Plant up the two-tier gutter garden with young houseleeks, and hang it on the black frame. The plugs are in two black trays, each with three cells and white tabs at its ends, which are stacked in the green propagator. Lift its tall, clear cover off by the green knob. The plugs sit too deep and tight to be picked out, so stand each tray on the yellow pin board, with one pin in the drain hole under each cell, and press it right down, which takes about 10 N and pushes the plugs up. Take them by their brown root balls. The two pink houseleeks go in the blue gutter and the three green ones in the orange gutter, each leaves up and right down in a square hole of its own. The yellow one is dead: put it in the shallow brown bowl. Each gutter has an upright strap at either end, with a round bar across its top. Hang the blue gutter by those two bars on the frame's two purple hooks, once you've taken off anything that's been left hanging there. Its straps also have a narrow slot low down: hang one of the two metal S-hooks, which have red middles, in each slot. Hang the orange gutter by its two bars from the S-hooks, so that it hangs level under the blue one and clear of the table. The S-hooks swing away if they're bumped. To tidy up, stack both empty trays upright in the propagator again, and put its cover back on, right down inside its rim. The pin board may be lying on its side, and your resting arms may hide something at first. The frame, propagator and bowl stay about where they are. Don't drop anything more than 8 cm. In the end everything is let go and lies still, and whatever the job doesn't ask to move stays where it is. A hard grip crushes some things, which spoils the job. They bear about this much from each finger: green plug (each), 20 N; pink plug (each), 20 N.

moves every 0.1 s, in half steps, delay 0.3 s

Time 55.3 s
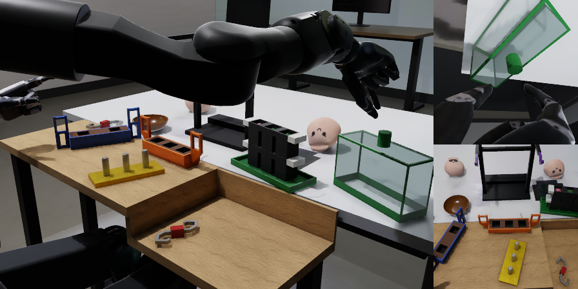C519 R570554450544590494541486590038e499521386 L392560521592488462531464588090e309585462

R435530521515518530500
R434532527517518530500
R433534533517518532500
R436532541518516534508e487552531
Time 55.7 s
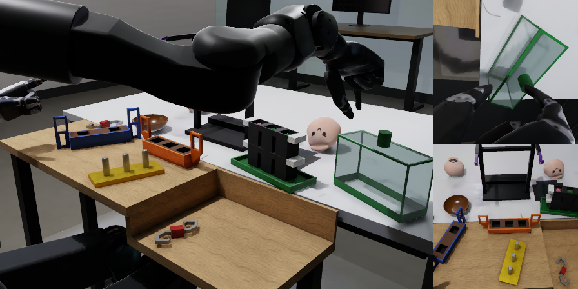C519 R560555450526597500557485581038e498522382 L392560521592488462531464588090e309585462

R441530548518516534508e471590559
R440538555517514532509
R431556562516510534507
R440552553511504529505
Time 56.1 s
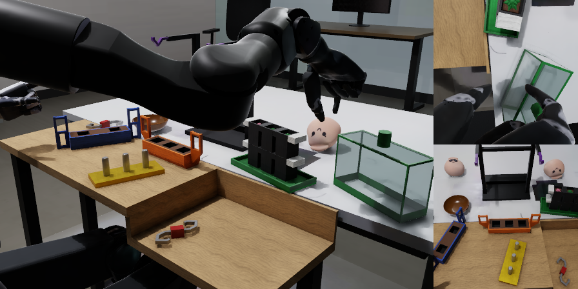C519 R550557455508599512571486570041e496529386 L392560521592488462531464588090e309585462

R453538546510502523507
R465528534507504517507
R472522529507506515505
R472522529506504513500
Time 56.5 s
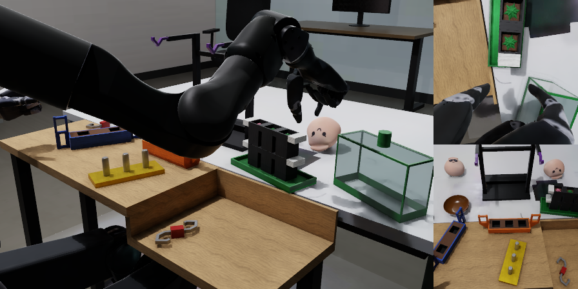C519 R541562464493597521577492563047e490543398 L392560521592488462531464588090e309585462

R477518522506502509500
R483518517503500508500
R488518512503502508500
R489518510503502506500e480518526
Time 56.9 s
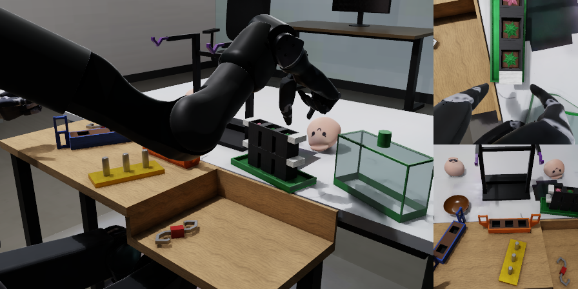C519 R538564468486596526580495559050e487547405 L392560521592488462531464588090e309585462

R489518510503502506500e478520528
R482520515501498506500
R486514511
R494506503
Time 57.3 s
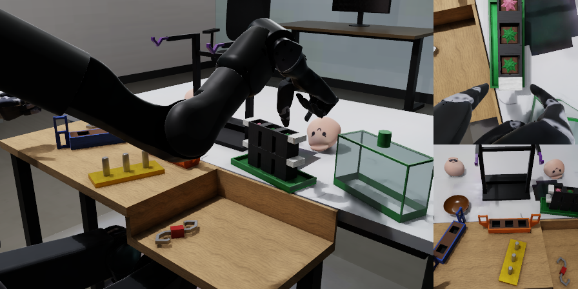C519 R537566469485594529582496557050e484549408 L392560521592488462531464588090e309585462

R498504500
R498504500
hold
hold
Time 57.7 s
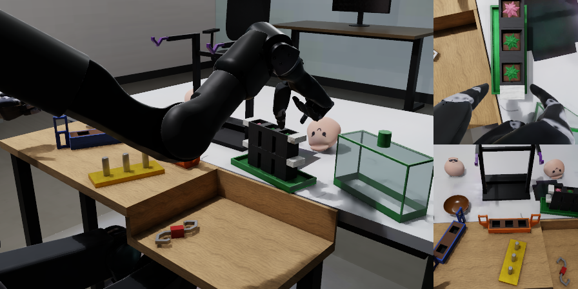C519 R536568471482594529582497557050e483551410 L392560521592488462531464588090e309585462

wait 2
R500510502
R501518504
R499528508
R500532510e479516522
R500532510e478516524
R493532517
R490526516
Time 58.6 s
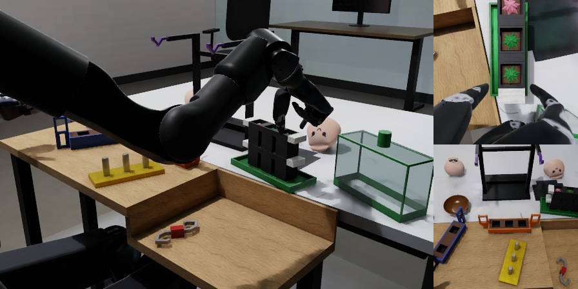C519 R536571471483594529582497558050e482552411 L392560521592488462531464588090e309585462

R497520509
R501512504500500502494
R500504502500500502494e492502512
Re492502512
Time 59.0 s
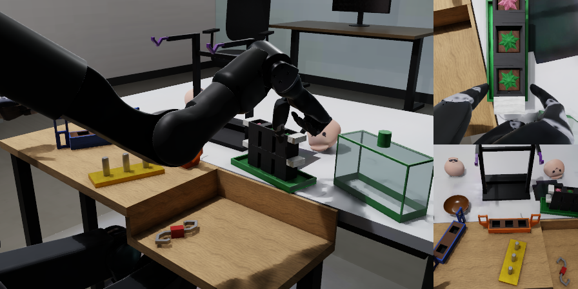C519 R536576473482594529582498558050e479554414 L392560521592488462531464588090e309585462

R495498507
R495498507
R499498504
R500496502502500500460
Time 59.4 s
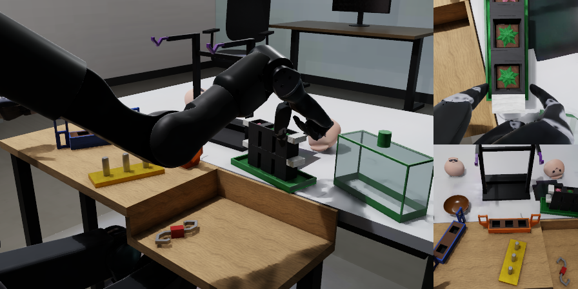C519 R536578473482594529582499557049e478554415 L392560521592488462531464588090e309585462

R500496502502500500460
R500498502500500500470
R500500502500500500470
R500498502502500500470
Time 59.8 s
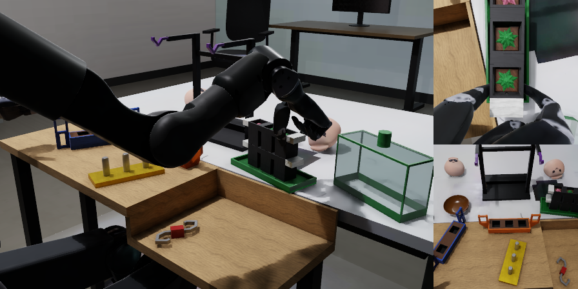C519 R536578473481594529582499558034e478555415 L392560521592488462531464588090e309585462

R502490502
R503486504
R505474503
R507464505
R507460505
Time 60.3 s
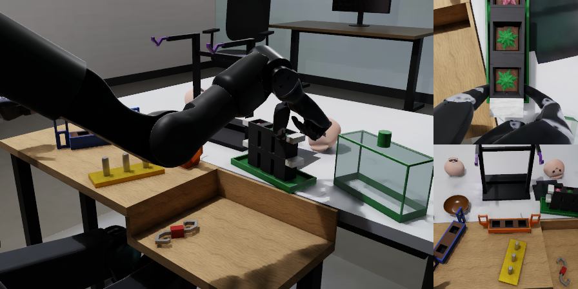C519 R536578473481594529582499558034e478554415 L392560521592488462531464588090e309585462

R511460502e501482520
R510472500e499488518
R501484508
R495494507
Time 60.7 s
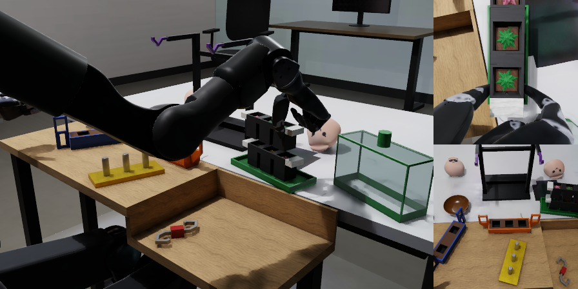C519 R536574474480594528581500558035e479552417 L392560521592488462531464588090e309585462

hold
hold
hold
hold
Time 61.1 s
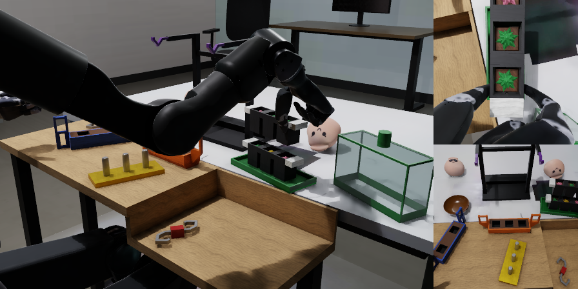C519 R537571474481594529582499557035e478551418 L392560521592488462531464588090e309585462

R486494500498490498490
R470490501498480500490
R453486500500470502490
R444488495498466502490
R442488493496464501490
R450486482496466501490
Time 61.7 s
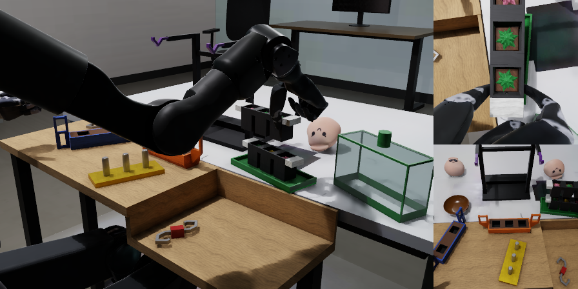C519 R532568476478594527575499566035e479551417 L392560521592488462531464588090e309585462

R459482474496468499490
R460482476496468499490
R453486487498466498490
R451488496500464498490
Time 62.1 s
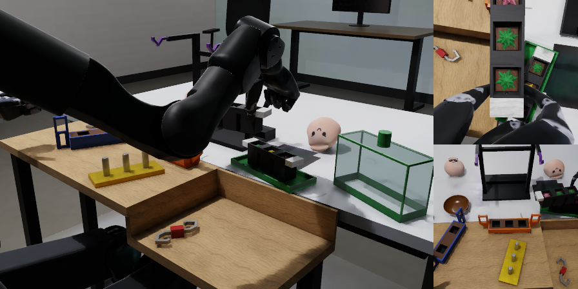C519 R518565478470594518553501585035e483550410 L392560521592488462531464588090e309585462

R442492508500462500490e514480488
R438492514502462500490e512480496
R440490518504462499490
R439490520506462499490
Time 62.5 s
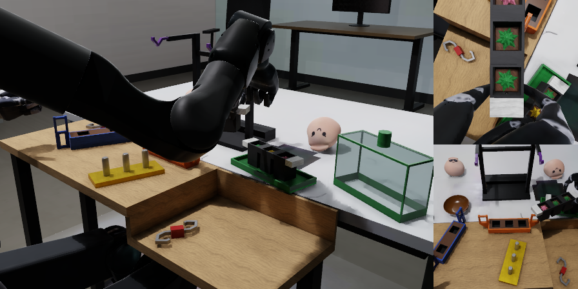C519 R506564477466594508529502596035e487546404 L392560521592488462531464588090e309585462

R460494515504478499490
R454504516502478502490e510480500
R438510516500470502490e511476502
R463500508500478498490
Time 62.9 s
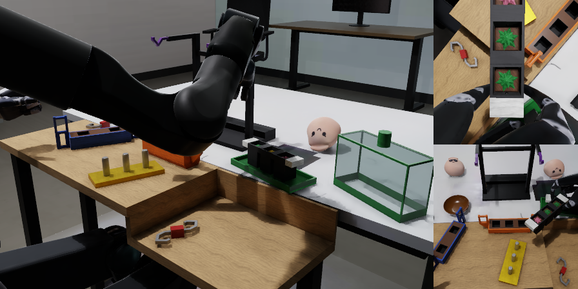C519 R495563481466594501504500600035e488544405 L392560521592488462531464588090e309585462

R463498512504480499490
R443512513502472502490
R439520512500474502490e502488510
R434522515500474502490e504482512
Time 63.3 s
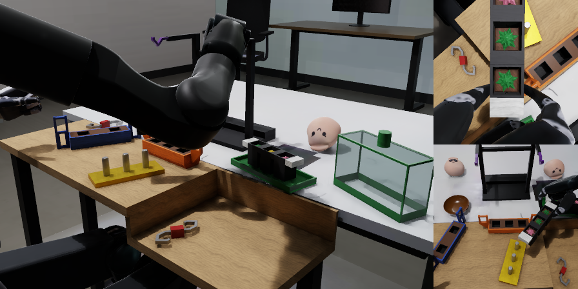C519 R486565483466594495487501599035e489541407 L392560521592488462531464588090e309585462

R445514513502474500490
R451508512504478501490
R465506510502486502490
R467512510500490502490e506480509
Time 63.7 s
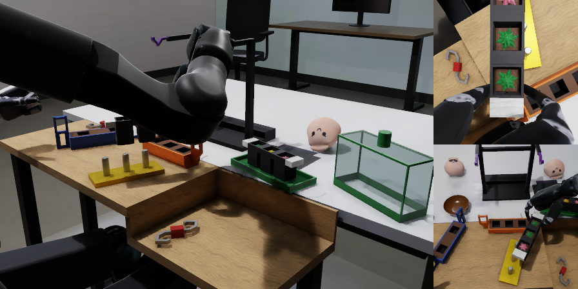C519 R474570486468594487468501595035e488541410 L392560521592488462531464588090e309585462

R469514509500490502490e508474509
R481508507500492500490
R487500510502494502490
R483506509500494502490
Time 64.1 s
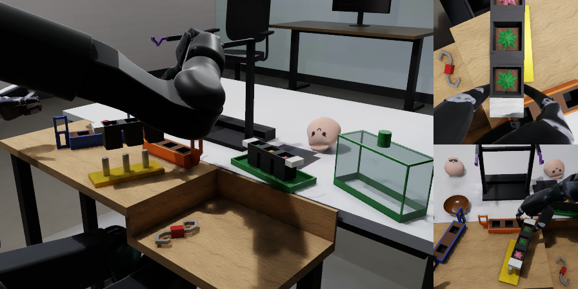C519 R466573487469594484457501590035e488540412 L392560521592488462531464588090e309585462

R485506507e503486506
R487506506502496502490e505482505
R495502507
R497502509
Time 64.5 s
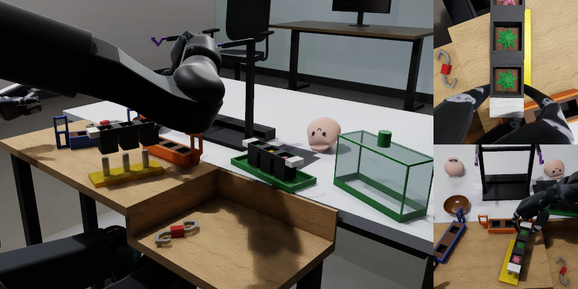C519 R463575488470594483453501588035e488538414 L392560521592488462531464588090e309585462

R495508507
R497508505500500500490
R496506503
R498504502
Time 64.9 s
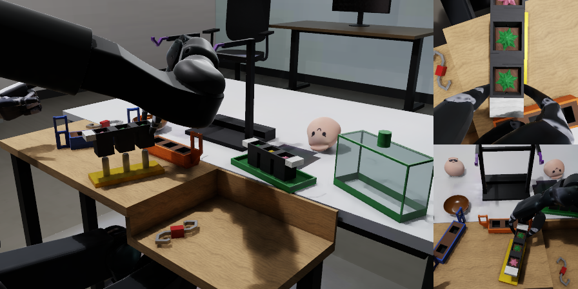C519 R461576489470594483451500587035e488536415 L392560521592488462531464588090e309585462

hold
hold
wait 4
R500502502498500502490
R501504504
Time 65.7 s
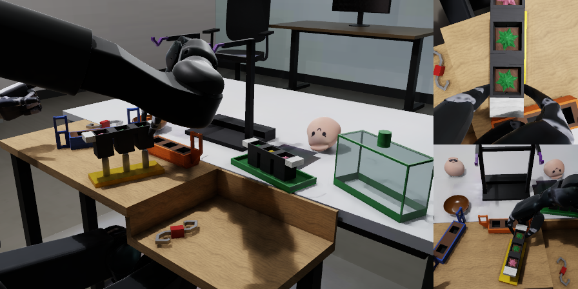C519 R460577490470594483451500587035e488537416 L392560521592488462531464588090e309585462

R499506506499500504490
R499508504
R498508502
R496510503
R498514500500502502490
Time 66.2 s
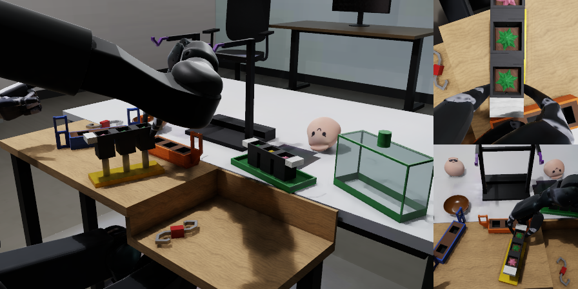C519 R461578491469594483451500587035e487537416 L392560521592488462531464588090e309585462

R498514500
R500514498e502496500
R500510498e502492502
hold
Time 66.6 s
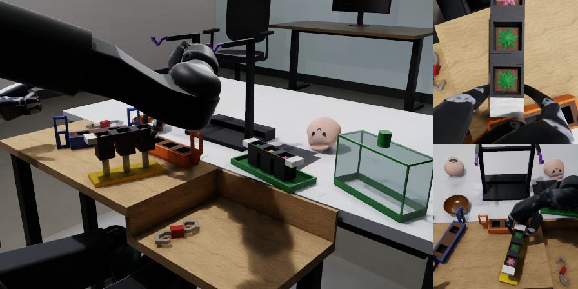C519 R461579492468593484451499587035e487538417 L392560521592488462531464588090e309585462

hold
hold
R502506500
R502508498500498498490
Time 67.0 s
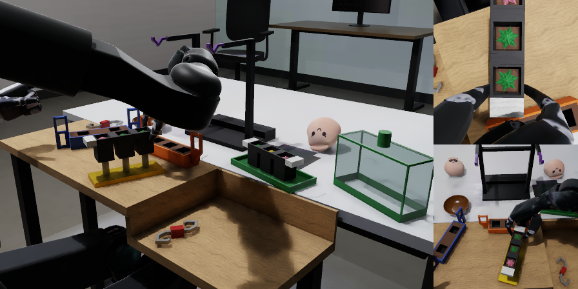C519 R460580492467593484452498588035e487538416 L392560521592488462531464588090e309585462

R502516498
R502522498499500494490
R504528497499500494490
R501534496
R501532494
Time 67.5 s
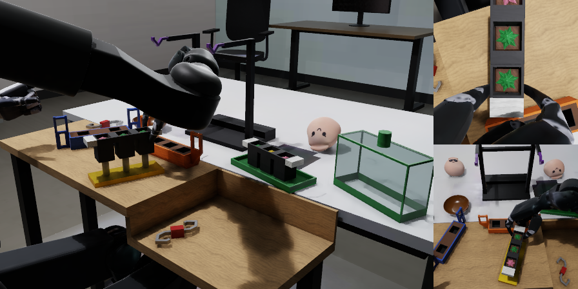C519 R461581492468594485451498587035e487538416 L392560521592488462531464588090e309585462

R499530494
R499528494
R499532492e500502500
R497528492e502498500
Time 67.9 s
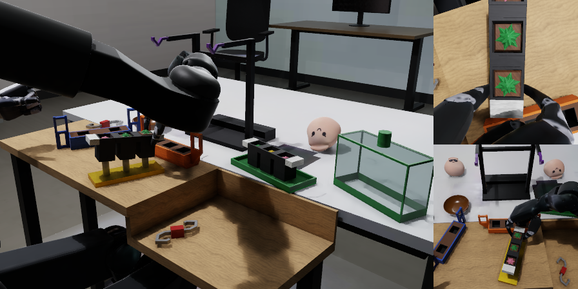C519 R461583492470594486451498587035e486539416 L392560521592488462531464588090e309585462

R499526492
R498532490
R498532490495500497490
R498532490493500497490
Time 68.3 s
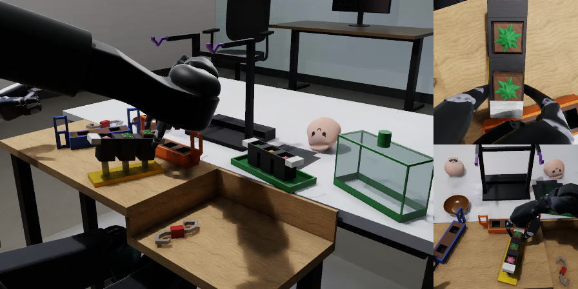C519 R461585493469594487451497587035e487538416 L392560521592488462531464588090e309585462

R498532488493500497490
R498532488493500497490
R498530488493502497490
R498530488493500497490
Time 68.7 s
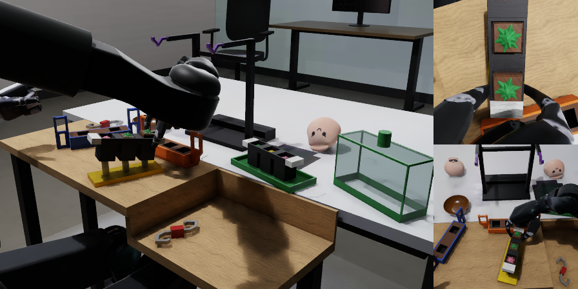C519 R461585493470594487450496587035e486538417 L392560521592488462531464588090e309585462

R498532488493500497490
R498532488493502497490
R498532488491502497490
R498530488491502497490
R498530488491500497490
R498530488494502499490
R498530488494502499490
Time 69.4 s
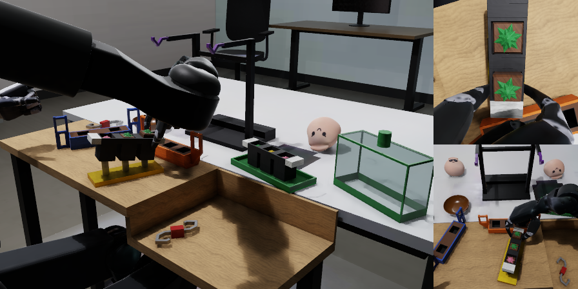C519 R461585493470595488450496587035e486538417 L392560521592488462531464588090e309585462

R498532488491502497490
R498536488491502497490
R498542488491502497490
R498548488491500497490
R500552486491500497490
R500500500500500500490
R500500500
R500506498
R502506498
R502506498
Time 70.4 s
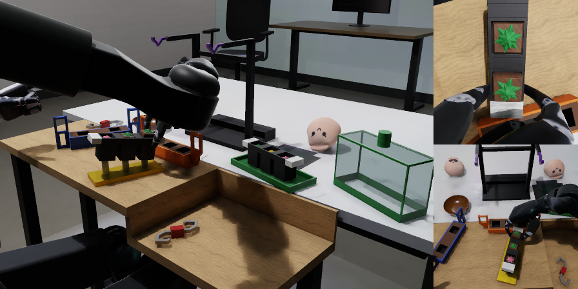C519 R461585494470595488450495586035e486539417 L392560521592488462531464588090e309585462

R502512498
R502518498
R502522498
R501528496
R501532496
R501536494
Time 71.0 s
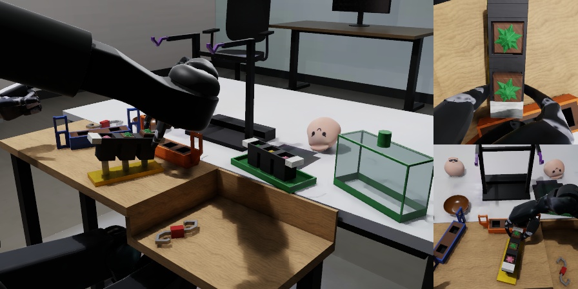C519 R461585494470595489450494586035e486539417 L392560521592488462531464588090e309585462

R501542492494502499490
R500542488491502497490e498504500
R502540486491502497490e500502500
R503538483489502496490
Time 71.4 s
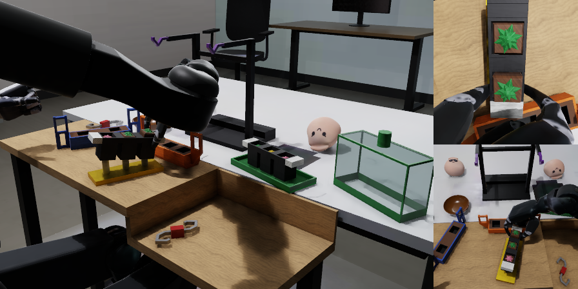C519 R461585495469595491449491586035e486539417 L392560521592488462531464588090e309585462

R503538483489502496490
R503538483489502496490
R501538484489502496490
R503538483489502496490
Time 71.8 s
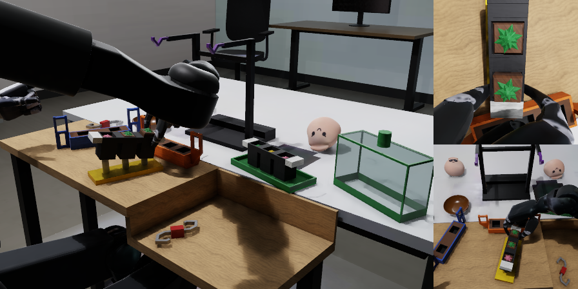C519 R461585496468594492450490586035e486538418 L392560521592488462531464588090e309585462

R503538483489502496490
R503538483489502496490
R503538483489502496490
R501538484489502496490
R501538484489502496490
R503538483489502496490
R500500500500500500490
hold
R500504498
R502506498
R502506498
R501506496e498508498
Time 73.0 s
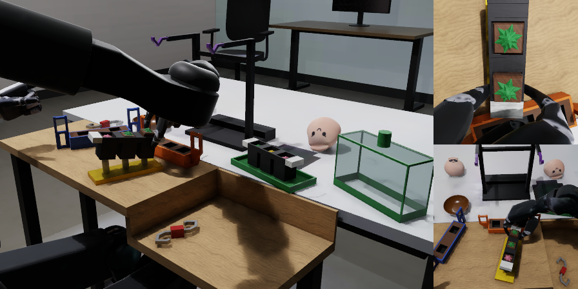C519 R461585496468594492449490586035e486537418 L392560521592488462531464588090e309585462

R501506496e496512499
R499508496
R500504498
R500504498
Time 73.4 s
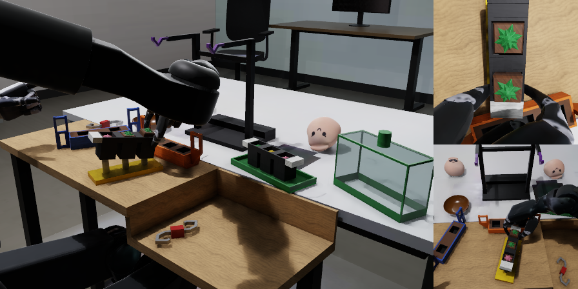C519 R461585496468594492449490586035e486537418 L392560521592488462531464588090e309585462

R500504498
hold
L506496489509504503500
L513490478517508505500
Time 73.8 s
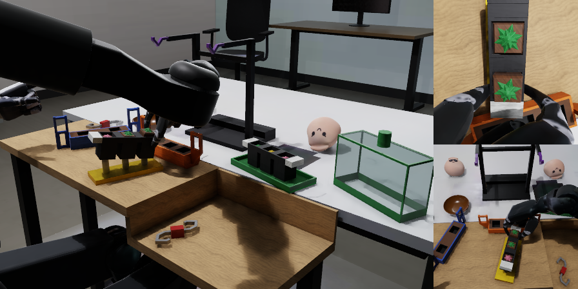C519 R461585496468594492450490586035e486537418 L392560521592488462531464588090e309585462

L522482464526514510500
L527476457533518513500
L529470453536520512500e512502524
L529470453538520512500e516504526
L531468454538518510500
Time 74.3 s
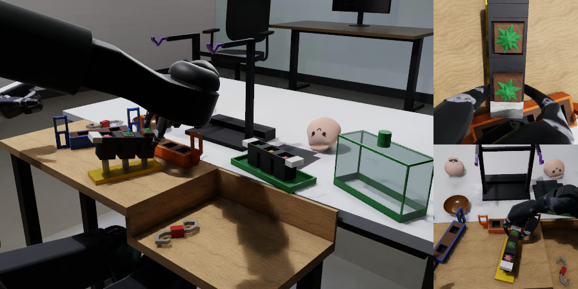C519 R461585496468594492450490586035e486537418 L395559516590497456538457582090e309585464

L533470454538518510500
L531470454538520510500
L531470454536520512500
L531470454536518512500
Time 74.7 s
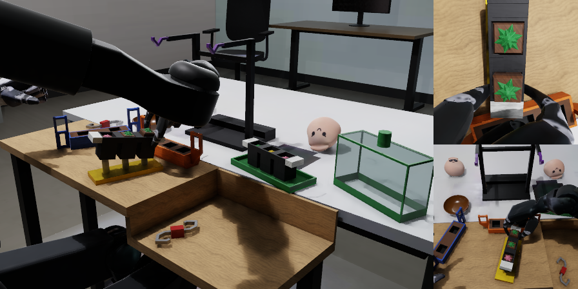C519 R461585496468594492450490586035e486537418 L400555506583517447552443563090e310585469

L531470454538518512500
L528476459540518510500
L526480463542516507500
L526492473543512505500
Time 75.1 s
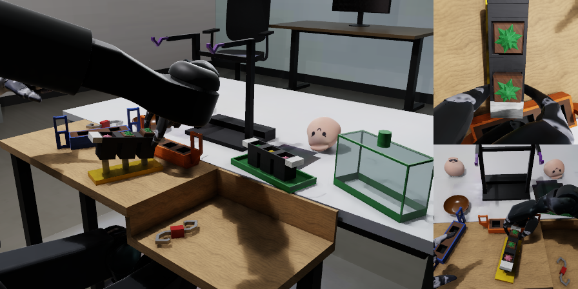C519 R461585496468594492450490586035e486537418 L406551497574537443564435541090e312584478

L525500478543512501500
L523506480543512501500
L521510482543510501500
L522510484542510499500
